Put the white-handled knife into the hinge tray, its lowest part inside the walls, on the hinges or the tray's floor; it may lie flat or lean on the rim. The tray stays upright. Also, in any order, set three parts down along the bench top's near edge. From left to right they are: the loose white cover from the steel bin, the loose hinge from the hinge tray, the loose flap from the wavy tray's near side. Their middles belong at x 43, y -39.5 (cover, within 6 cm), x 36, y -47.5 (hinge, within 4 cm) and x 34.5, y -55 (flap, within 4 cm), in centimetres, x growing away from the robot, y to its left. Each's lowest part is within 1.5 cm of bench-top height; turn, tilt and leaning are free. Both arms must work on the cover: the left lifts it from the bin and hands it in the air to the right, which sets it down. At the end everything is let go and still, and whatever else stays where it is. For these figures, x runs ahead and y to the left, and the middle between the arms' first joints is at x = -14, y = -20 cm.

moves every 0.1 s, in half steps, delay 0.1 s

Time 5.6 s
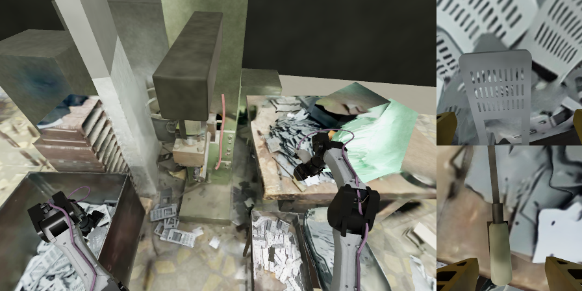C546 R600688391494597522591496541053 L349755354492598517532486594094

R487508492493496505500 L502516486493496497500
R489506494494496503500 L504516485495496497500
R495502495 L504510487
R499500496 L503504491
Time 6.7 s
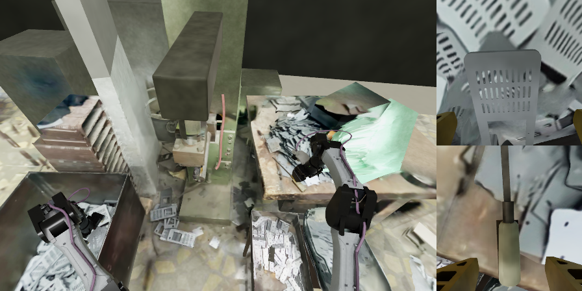C546 R598689390491598519590500543053 L349757352492598516530488595094

R496544499 L497526484493498507500
R496530511506502499500 L499536484493498507500
R496510525512502498500 L499542492
R498506525512502498500 L494542499
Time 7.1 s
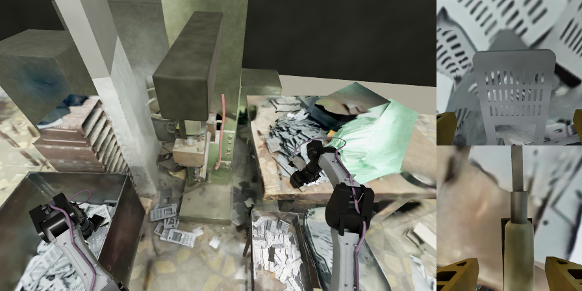C546 R597698387490599514590503544053 L349760349490599511529492595094

R499512518508502499500 L489538508
R500516512506502499500 L482530515505500505500
R502514510 L481516519505502505500
R501512506 L484504517505502505500
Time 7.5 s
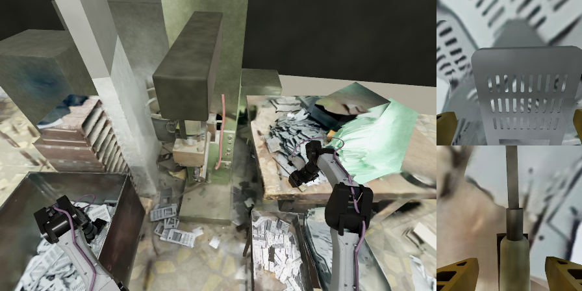C546 R597699389491598517590501544053 L350767348491599509529494595094

R501504506 L488498514505502505500
R501502504 L491498510505502503500
R501502504 L491498510
L491498510
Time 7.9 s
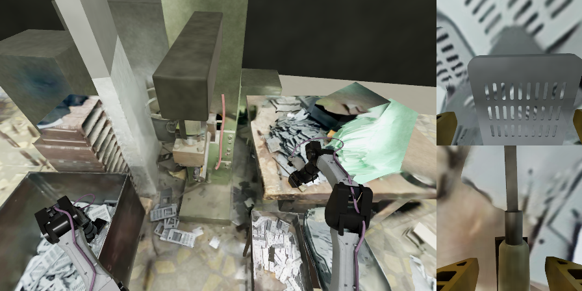C546 R597700390491598518590500544053 L349768349490599510529493595094

L493498509
L493498507
L497498505
L497506505
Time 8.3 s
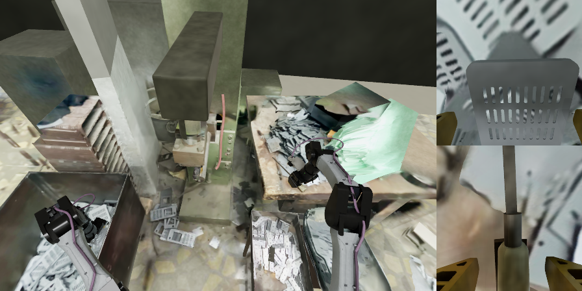C546 R597701390491598519590500544053 L348768350489599511529493595094

L499512504
L498518502
L502520500
L504516499
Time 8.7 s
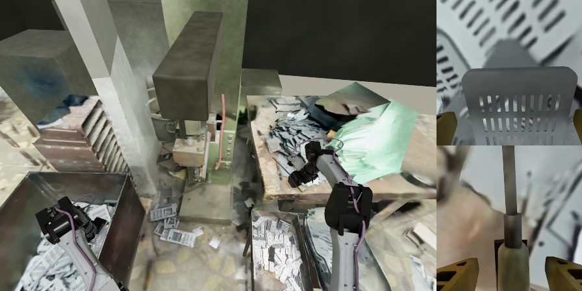C546 R597701390491598519590500543052 L347769350488599512530492595094

L502514500
L500514502
L498512502
L502510500
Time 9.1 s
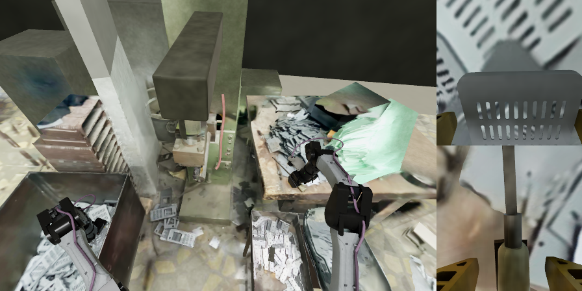C546 R597701390491598519590500543052 L346771351488599512530492595094

L505512495
L509512492
L509512492
L509512492
L509512492
L509512492
L509512492
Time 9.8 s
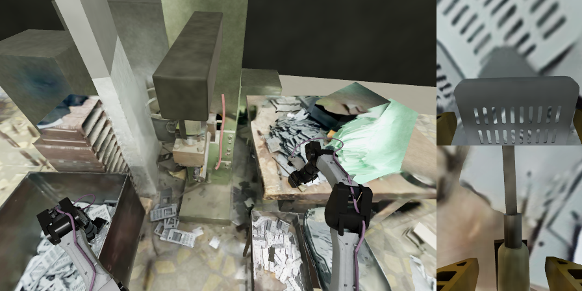C546 R597701390491598519590500543052 L346771352488598513530491595094

R500500500500500500464 L507512493498500498481
R500500500500500500464 L507510493496500499481
R500500500500500500480 L508510489494500499490
R500500500500500500493 L508510487494498499494
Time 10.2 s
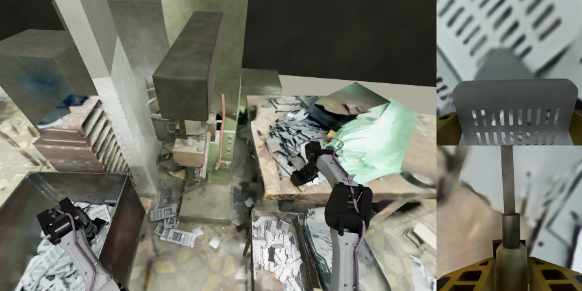C546 R597701390491598519590500543023 L346771352488598514530490595083

R500500500500500500493 L508510487494498499494
R500500500500500500493 L508510487494498499494
R500474500500500500486 L502496488494498499486
R500446500 L494482491
R500418498 L490468491494498499490
R500400498 L483454493
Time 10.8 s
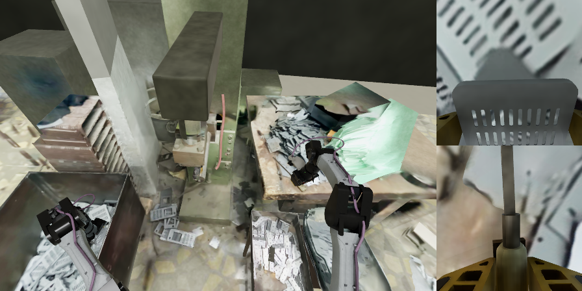C546 R597698390491598519590500543023 L346771352488598514530490595083

R493416469500506500490 L477432498
R486434439498512500490 L472410503496498501490
R482458412496516501490 L471384509498496502490
R481450420508520499490 L466362518501494504490
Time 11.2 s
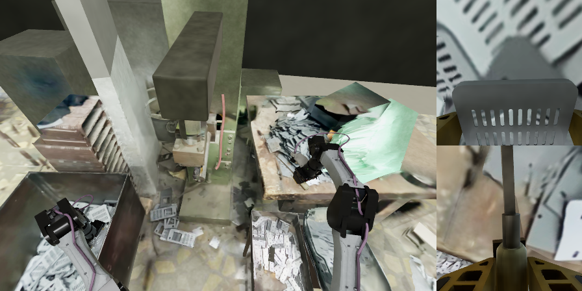C546 R595691384491599514591502541023 L347769349492599510529493596083

R484446438518522499490 L467352520501494504490
R485450448524522498490 L476358512500492502490
R486460452524524498490 L486370502498490498490
R485468448520524499490 L491374497495488497490
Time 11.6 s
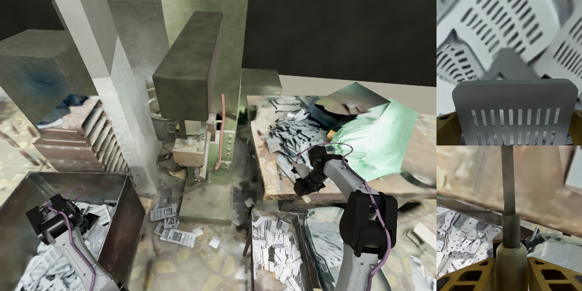C546 R592689369492599513594503533023 L343756351491599510528492596083

R483468448520524499490 L494372499495488497490
R485470446520524497490 L492366501496488499490
R485470444520524497490 L489360506498488500490
R485470444518524499490 L491358506498488502490
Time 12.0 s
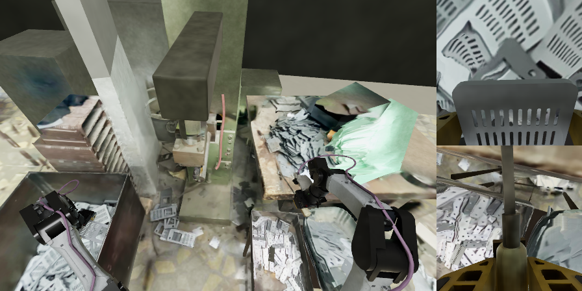C546 R588689353495599515597501522023 L344743351495600507524495597083

R487474443518524499490 L495358505498490500490
R486476441516524499490 L500360502498490500490
R486484437514524500490 L502362500498490498490
R486488437514524500490 L506362497498488498490
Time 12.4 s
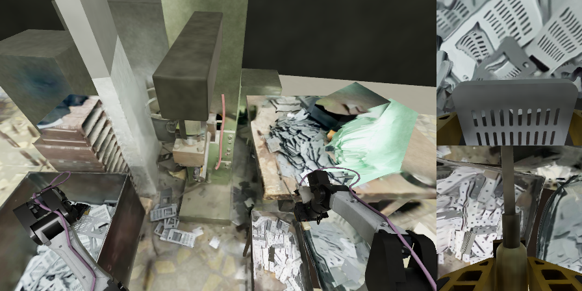C546 R585689340497598518599501513023 L343730351496600505520496598083

R486496439514524498490 L508360499498488498490
R488504439512524498490 L512360498498490498490
R489514443512522498490 L513358496498490498490
R491522447512522498490 L515358493498490498490
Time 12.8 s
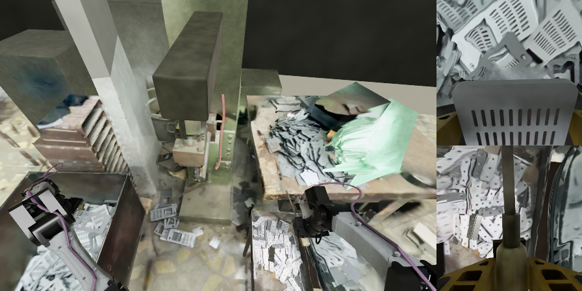C546 R582691326499598519600500504023 L343718351498600503516497599083

R493532455512520498490 L523358492498490498490
R494540462510518500490 L533360489498492498490
R496550476510516500490 L548366486498496498490
R498556486510512500490 L560372484498500498490
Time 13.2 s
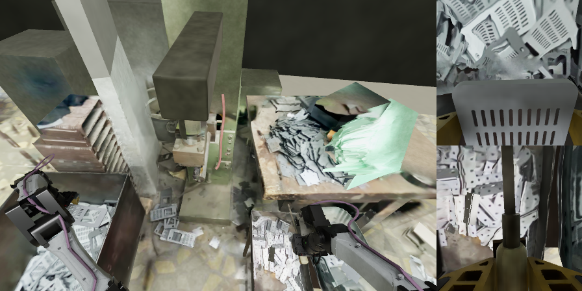C546 R580698316501598518600499498023 L343706351499600502513498599083

R497562496512508500490 L572386480498504498490
R499566504512506500490 L583402474498506498490
R499572508510506500490 L592426467498508498490
R498572512512504500490 L592440469498510500490
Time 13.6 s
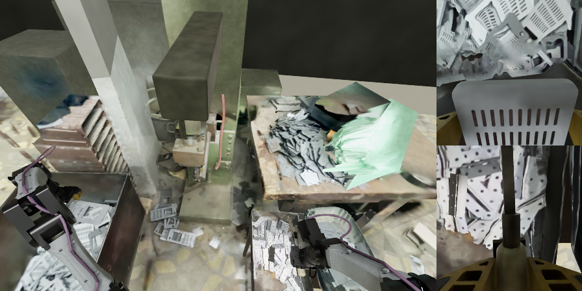C546 R580712308502599515600499494023 L353694349501600501516499599083

R498542523514504500490 L564450480500508502490
R496536527516502499490 L551454488505508505490
R497532531516502499490 L543460491507508507490
R500542522512502500490 L550462484505508505490
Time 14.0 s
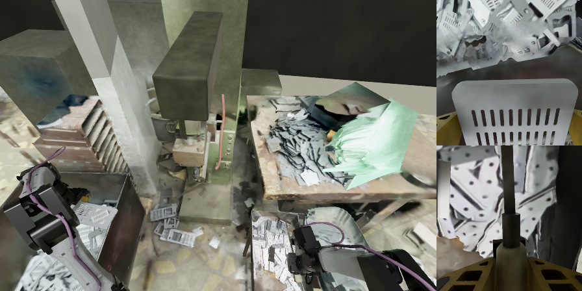C546 R579721306502599514600499493023 L362692346503600498521501598083

R501528516510502500490 L538456494507508507490
R501522520512502500490 L530456497508508509490
R499516529514502500490 L528460496507506507490
R500520524510502500490 L529462491507506505490
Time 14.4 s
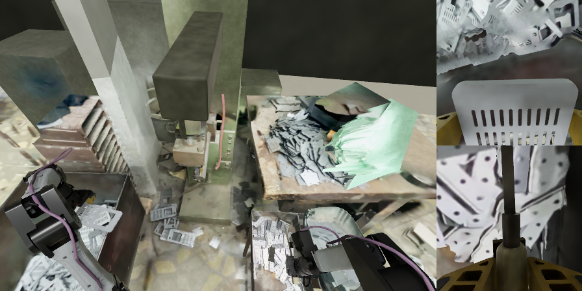C546 R579728305502599515600499493023 L369692344503600498524501597083

R501518518508502499490 L527462492505506505490
R501516516508502499490 L525462494507506505490
R503514516508502499490 L525462494507506505490
R502514514508502499490 L525462494507506505490
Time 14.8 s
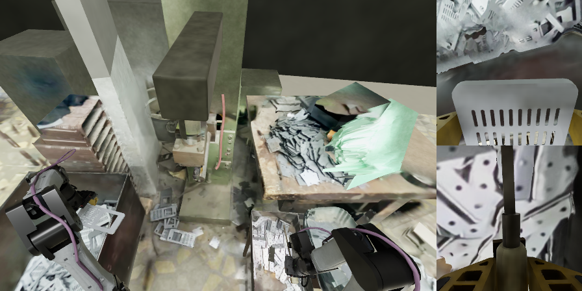C546 R579731306501599516600500493023 L371692343503600498526501597083

R502514514506502499490 L525462494505506505490
R502508514506502499490 L522462496505504505490
R502502512506502499490 L516462497505504505490
R502498514506502499490 L512464496505502505490
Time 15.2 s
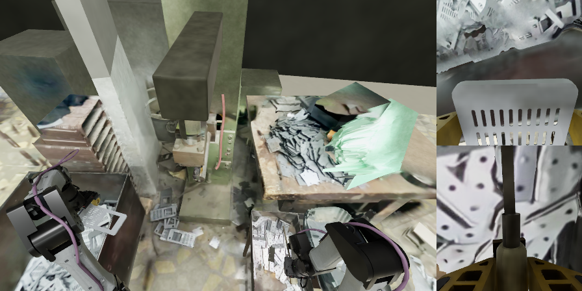C546 R579733306501599516600500493023 L374692343503600498528501596083

R504498512 L509464494505502505490
R503498508 L509464494505502505490
R503498508 L511464494505502505490
R503498508 L510466496505502505490
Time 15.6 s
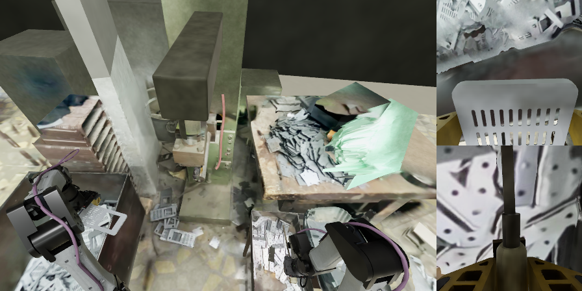C546 R579733307501598517600500492023 L374691343503600499528500596083

R503500506 L508476497
R503500504 L505492493
L505504491
L503506491
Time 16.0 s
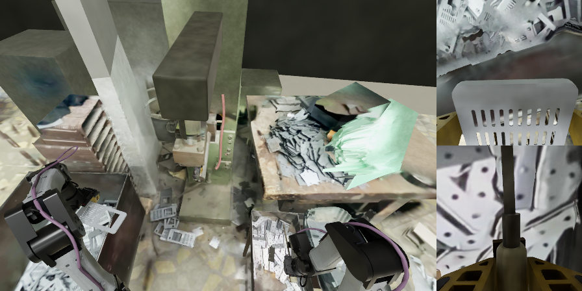C546 R579733308502598518600500492023 L375686343500600502529498596083

L499502496
hold
hold
hold
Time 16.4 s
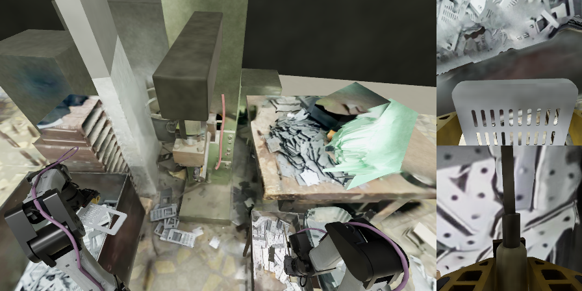C546 R579733308502598519600499492023 L375687342501600500529499596083

hold
R500500500500500500514 L526502496500504500490
R500500500500500500513 L553504491500508500490
R500486500500500500511 L579504489500512500490
R500474500 L586496494504512501490
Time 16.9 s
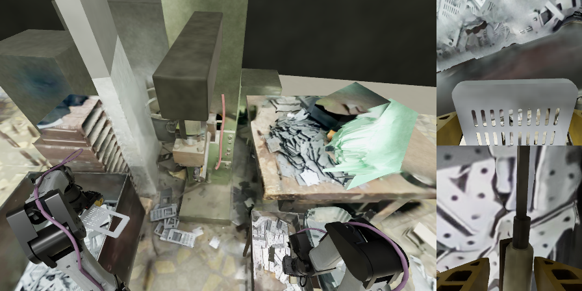C546 R579733308502598519600499492035 L381688340502600497532502595083

R498462500 L579492499509510505490
R498456500502498500500 L577496498509508505490
R495452495500494500500 L579500497509508503490
R492448489498492500500 L579502499509508503490
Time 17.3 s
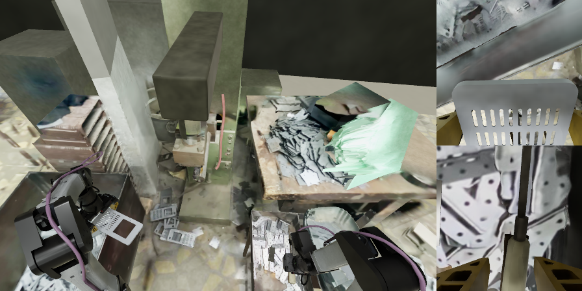C546 R579728309502598522600500492035 L395688337502600497541502591083

R484444486498486500500 L579502497509506503490
R479440485500482500500 L581502497509506503490
R472444478500480500500 L581502497506506501490
R467448473500478500500 L583504497506504501490
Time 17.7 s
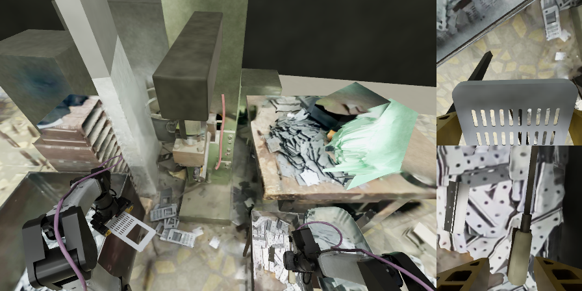C546 R576719310500597526600501497035 L409689334501600498549502587083

R460454468500478500540 L582506495506504501490
R458458466500480500540 L584508490506504501490
R456462467502482500540 L582506491506504499490
R456466467502486500521 L582506491506502499490
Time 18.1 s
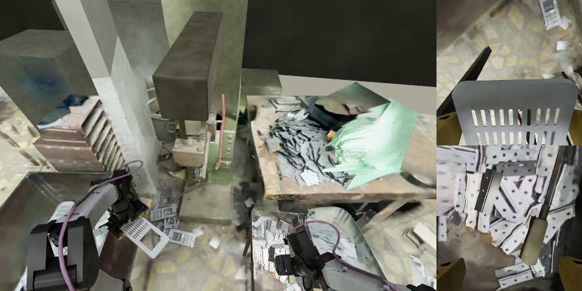C546 R570712306496596528599502510078 L424690332500600498557502582083

R454470469504488501512 L582508491506502499490
R455470471504488501500 L586508490506502499490
R453470473506490501500 L585508488506502499490
R453468475509490503500 L584508490506502497490
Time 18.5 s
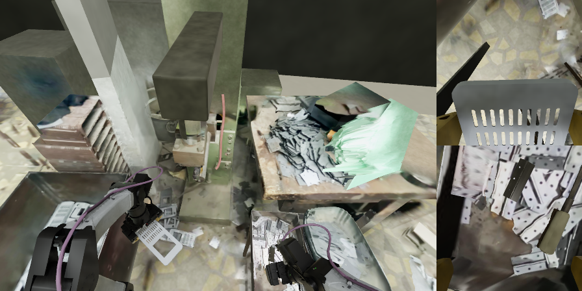C546 R561708300492595529598502521094 L438691329500600498563502578083

R451468475509490503500 L583510488506502497490
R454468477509492503500 L583510488504502497490
R452468477511492502500 L587512486504502497490
R452466479511492502500 L587514486504502497490
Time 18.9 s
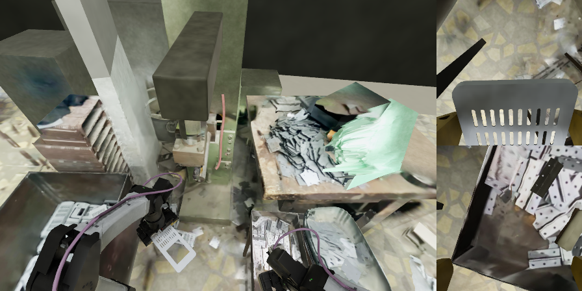C546 R553705295488594531595502531094 L451691326500600499569501572083

R452466479511492504500 L587518484502500498490
R450466480511492504500 L587520486500500498490
R450468480511492502500 L587518488500500498490
R452468477511492502500 L592514491502502498490
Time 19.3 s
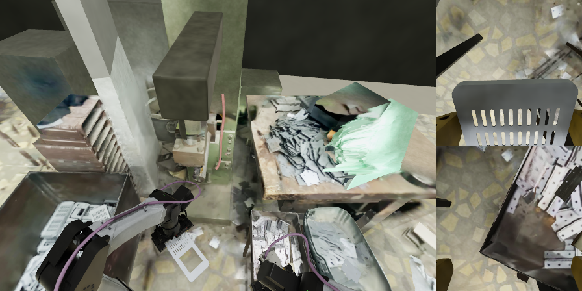C546 R544701290484593534592502539094 L464694321499600498574502567083

R452468479511492502500 L596510494505502495490
R452468479511490502500 L596510492503502495490
R450468480511490502500 L596512492503502495490
R452470479511490502500 L592512493501502496490
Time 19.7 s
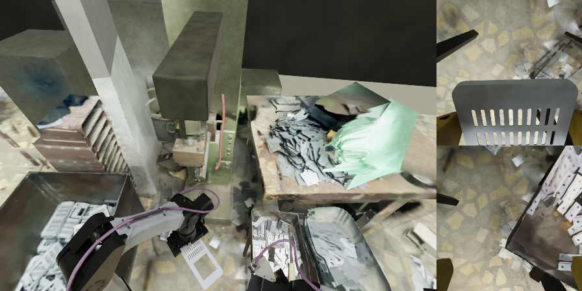C546 R536698286480591536588501547094 L478695317498600499579502561083

R467476487509494503500 L568510497
R472478490509496503500 L558508497501498496490
R476480492508496501500 L554508495501498496490
R472478490508494501500 L556510493501502496490
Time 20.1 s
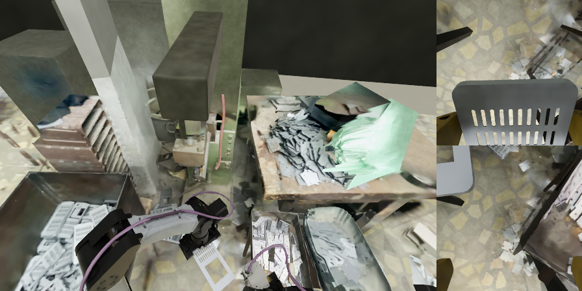C546 R530696282477590537586500551094 L488697316499600500581501558083

R474478492509494503500 L552510496
R477478494507496503500 L535508500
R479480495506496501500 L523506504
R479482495506496501500 L517504503
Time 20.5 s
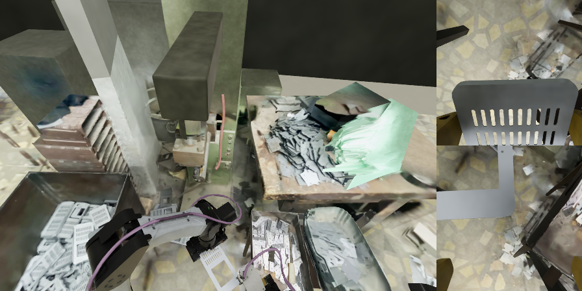C546 R526694280475589538584500555094 L493697314499600500583501556083

R481482495506496501500 L515504504
R483482495506496501500 L515504504
R483482495506496501500 L513504504
R483484497506496501500 L511502502
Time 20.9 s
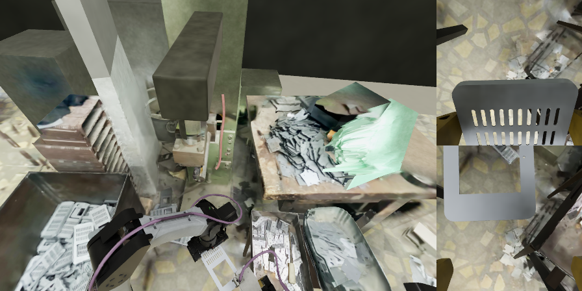C546 R524693279474589539582499557094 L494698315500600500582500557083

R490486500 L506502499
R494488501
R494488503
R494488503
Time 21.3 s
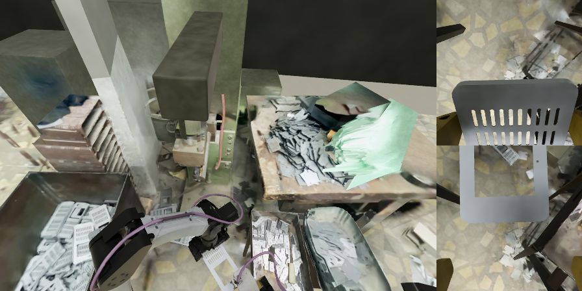C546 R523693279474588539582499558094 L495698315500600501581499558083

R494488503
R494488501
R496490501
R500494500
hold
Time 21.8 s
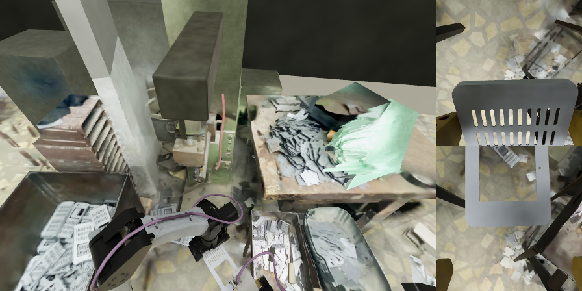C546 R522691279473588540582498558094 L496698315501600500581499558083

hold
hold
hold
hold
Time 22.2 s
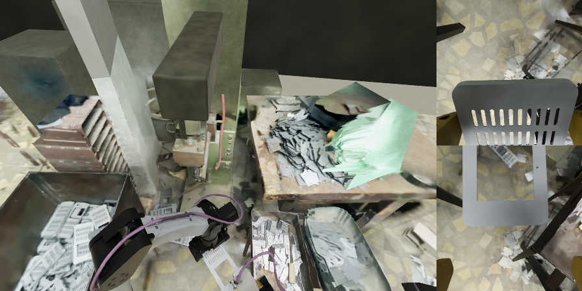C546 R522691279474588541582497558094 L496698315501600500581499558083

R494514501
R490532504499500504500
R484546511
R484558517
R476544528
R468526540
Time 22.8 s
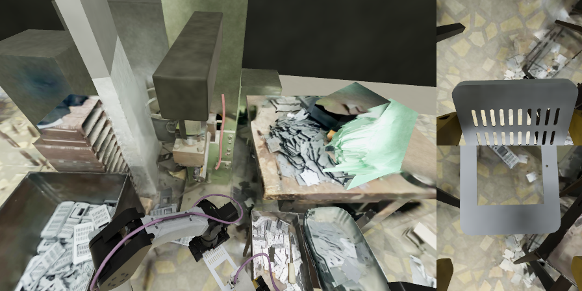C546 R520696280474587541582498557094 L496698315501600500581499558083

R464514542497496505500
R459504535497494507500
R460500529497494507500
R468502517497494505500
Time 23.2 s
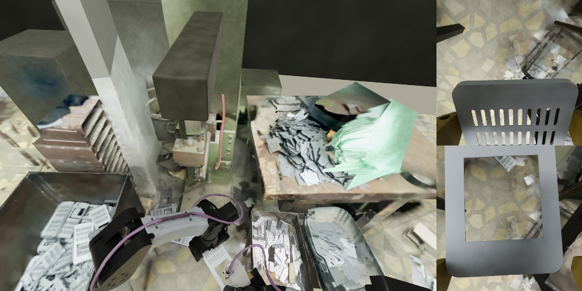C546 R517699287474587542583497556094 L496698315501600501581499558083

R476506514496494503500
R482508511494494501500
R482508513494496501500
R480506513494496503500
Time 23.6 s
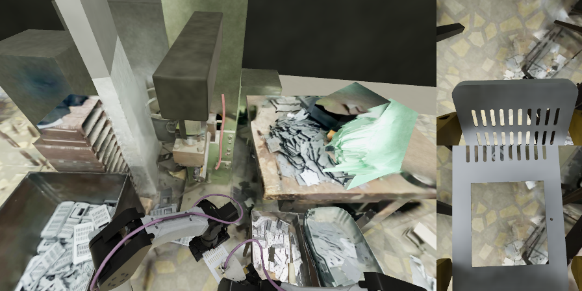C546 R514698289473587542582497557094 L496698315501600501581499558083

R480508511494496503500
R482508511496496503500
R485508508496496503500
R487508504496496503500
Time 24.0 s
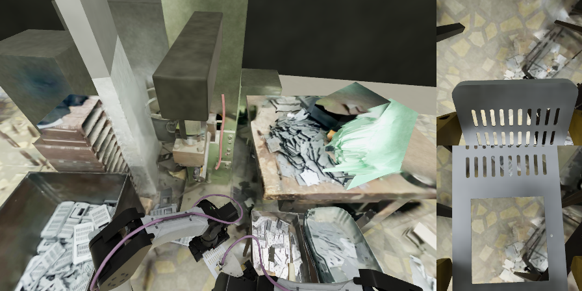C546 R512698292473587542582498557094 L496698315501600501581499558082

R490508502494496503500
R490508502494496503500
R492508501494496503500
R492508499494498503500
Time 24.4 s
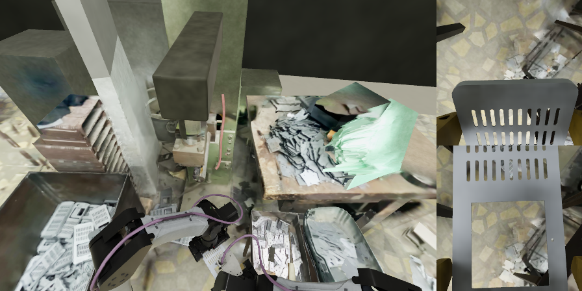C546 R512698292473587542582498557094 L495698315501600500581499558082

R494506499
R495504497
hold
hold
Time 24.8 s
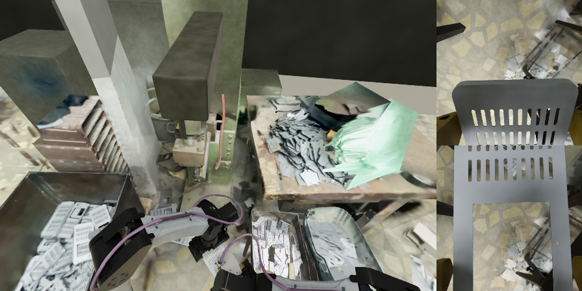C546 R511699292472587540581500558094 L495698315501600500581499558082

hold
hold
hold
R500500502502500498474
R500500502502500498474
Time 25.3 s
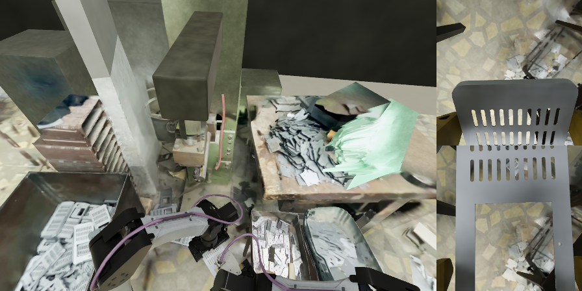C546 R511699292471587540581500558088 L495698315500600500581500558082

R500500502502500500485
R500500502502500500486
R500500502502500500486
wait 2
L502498502500500500514
L502498502500500500512
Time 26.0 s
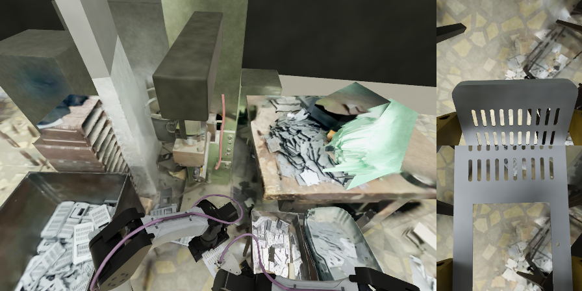C546 R511699292471587540581500558083 L495698315500600500582500558083

L502498502500500500510
hold
R500496502
R500496500
R500496502 L499474506
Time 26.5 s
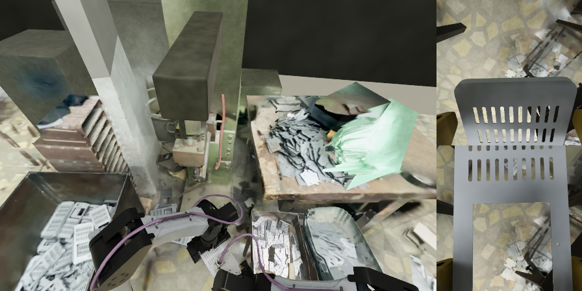C546 R511700292472587540581499558083 L495698314500600500582500558094

L495448509
R522492513500504502490 L478434514500502500500
R547490525500508500490 L457430511502506500500
R569486537498512500490 L429442510502510500500
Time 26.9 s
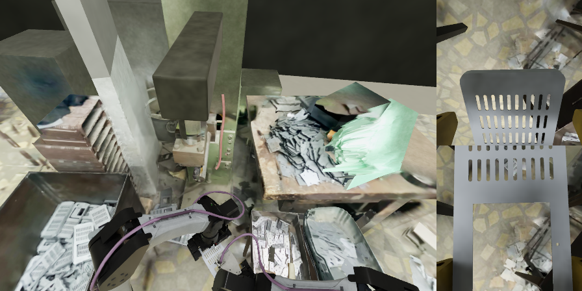C546 R512699293472587541582499558083 L495693316500600499582501558094

R579486540498514500490 L416454508502514500500
R579492540495510497490 L408472505500516500500
R575498536493508495490 L405484501498518502500
R568502542493506495490 L409486503500520502500
